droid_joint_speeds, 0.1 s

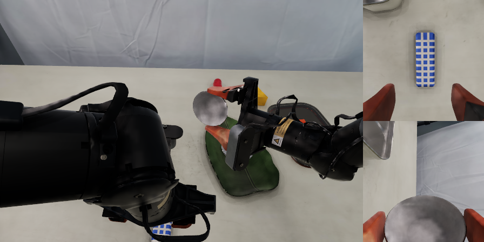R joints 14 106 -33 -41 -62 -60, 360 -75 153, 63 75 -20, 29 0 96, 77. L joints -69 92 -62 13 60 -70, 162 27 126, 25 -1 -97, -7 -100 0, 57. Camera -7 -6 485, 71 -1 -70, 1 -100 2

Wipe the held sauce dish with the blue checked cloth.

[-0.03, -0.01, -0.02, -0.06, 0.01, 0.04, 0.35, -0.02, 0.04, 0.01, 0.03, -0.02, -0.08, 0.43]
